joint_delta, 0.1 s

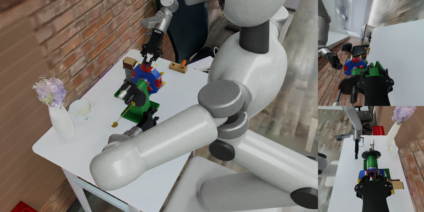R joints 101 59 -111 -100 59 15 50, 412 -90 248, 3 71 -70, 100 1 6, 19. L joints -72 49 127 -88 34 -37 36, 305 44 96, -1 -97 -23, -31 23 -92, 30. Camera -76 710 983, 32 -60 -73, -88 -47 0

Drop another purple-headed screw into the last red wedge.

R494496497504498497497481 L500500500500500500500501
